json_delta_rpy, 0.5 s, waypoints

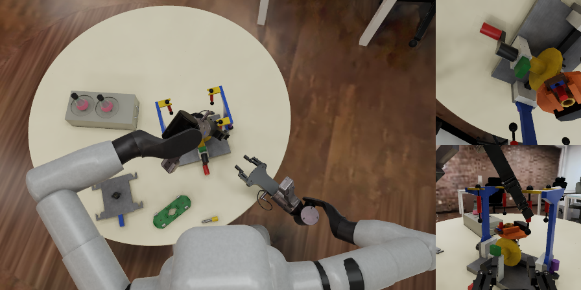R 350 -102 144, 72 68 12, 69 -73 0, 37. L 462 -36 197, 32 -39 -87, 78 63 0, 36. Camera 63 -4 1176, 33 -2 -94, -11 -99 -2

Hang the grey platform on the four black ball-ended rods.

{"right": {"position": {"x": -0.4, "y": 0.4, "z": 0.4}, "rotation": {"roll": 0.2, "pitch": 0.0, "yaw": 0.2}}, "left": {"position": {"x": -75.6, "y": 45.0, "z": -22.2}, "rotation": {"roll": -12.5, "pitch": 21.6, "yaw": 14.2}}}
